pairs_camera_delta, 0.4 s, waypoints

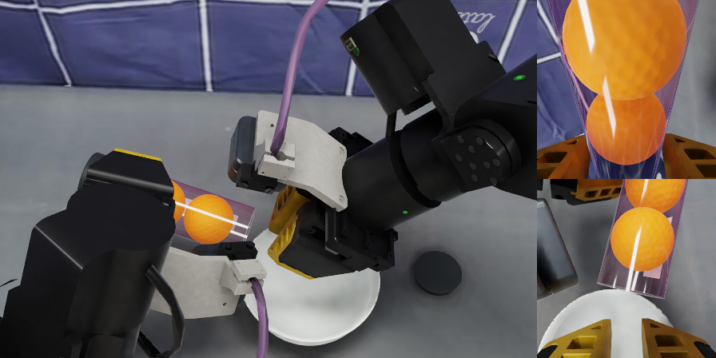R 11 45 576, -67 40 63, 5 -82 57, 15. L -105 14 576, 1 -51 86, -26 83 49, 41. Camera 583, 0 -59 -81

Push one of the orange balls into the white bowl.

R: position x=+3 y=+11 z=+17 rotation rx=-2.0 ry=+2.0 rz=-0.6 grip=-1 | L: position x=+1 y=+1 z=+2 rotation rx=-0.1 ry=-1.7 rz=+3.8 grip=-41
